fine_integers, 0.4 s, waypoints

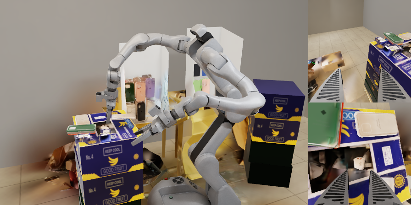R 586 -162 45, 14 -28 -95, -4 -96 28, 60. L 465 310 121, 78 -23 -58, -28 -96 0, 107. Base. Camera 645 1652 815, -19 -92 -34, -98 21 0
58620,-16169,4467,28517,-293,2050,5975,46463,31026,12080,26515,-3884,13759,10656,0,0,0

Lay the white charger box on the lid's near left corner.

59393,-16387,1774,28655,-436,2148,5951,46463,31022,12075,26505,-3888,13740,10790,0,0,1
